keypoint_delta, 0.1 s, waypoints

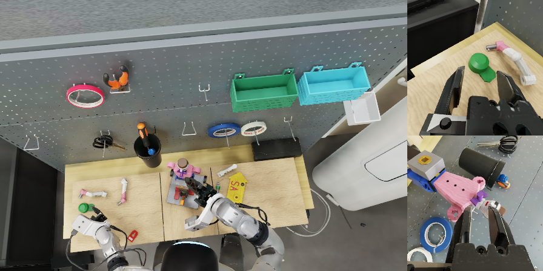R -35 919 207, -65 42 64, -48 -87 9, 21. L -420 1182 146, -66 48 58, 65 -2 76, 46. Camera 1257, 1 93 36, 100 -1 0

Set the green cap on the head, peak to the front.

R500500500503503500499496501 L502503499503501502497499495
